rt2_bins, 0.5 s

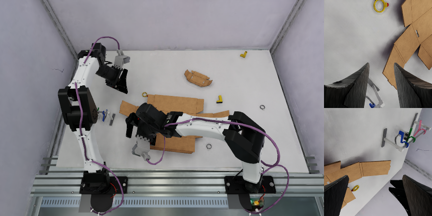R 232 170 112, 14 69 -71, 4 71 70, 85. L 420 239 109, 13 -56 -82, -59 -71 40, 38. Camera -167 21 946, 50 4 -87, 0 -100 -4

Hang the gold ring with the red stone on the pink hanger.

0 128 128 128 128 128 128 0 144 93 96 115 40 41 137
